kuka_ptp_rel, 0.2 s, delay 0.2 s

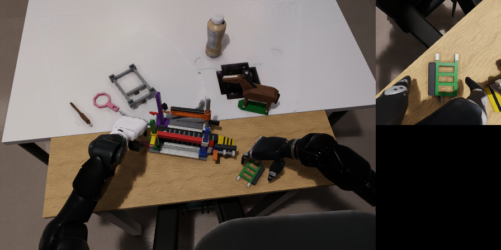R joints -39 -48 40 -15 -16 4 55, 359 -157 53, -29 14 -95, 63 78 -8, 77, tips 0 71 174, -2 160 178, -14 100 120, -32 100 120, -50 102 118. L joints -37 29 -23 -4 52 11 -60, 482 174 54, -4 -18 -98, 97 -24 0, 27, tips -1 99 164, -5 144 174, 7 102 116, 26 106 115, 44 111 111. Camera 117 64 872, 44 -3 -90, -8 -100 0

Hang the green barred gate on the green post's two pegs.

R: PTP_REL {A1 0.74, A2 0.35, A3 1.81, A4 -3.19, A5 -6.08, A6 2.90, A7 -0.54}
R: GRIP(75.5)
L: GRIP(31.8)
